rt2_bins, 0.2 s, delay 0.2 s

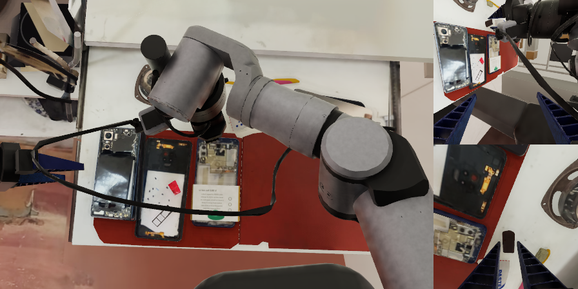R 426 12 14, 0 0 -100, 97 25 0, 29. L 315 227 193, 0 -87 -49, -1 -49 87, 95. Camera 154 19 1080, 20 -2 -98, -9 -100 0

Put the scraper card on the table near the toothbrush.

0 128 128 136 128 128 128 183 128 128 128 128 128 128 22
